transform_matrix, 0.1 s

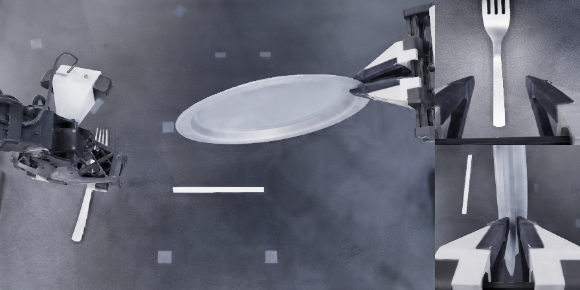R 83 -173 241, 5 79 -61, 99 1 10, 5. L 18 204 59, 0 1 -100, -18 -98 -1, 43. Camera -152 -6 785, 28 1 -96, 0 -100 -1
right matrix: -0.089 0.995 0.051 0.083 0.614 0.014 0.789 -0.173 0.784 0.101 -0.613 0.241; gripper: 0.005
left matrix: 0.983 -0.182 -0.004 0.018 -0.182 -0.983 0.007 0.204 -0.005 -0.006 -1.000 0.059; gripper: 0.043

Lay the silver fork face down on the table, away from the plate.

right matrix: -0.089 0.995 0.050 0.083 0.614 0.015 0.789 -0.173 0.784 0.101 -0.613 0.241; gripper: 0.000
left matrix: 0.982 -0.190 -0.004 0.021 -0.190 -0.982 0.015 0.206 -0.007 -0.014 -1.000 0.035; gripper: 0.033
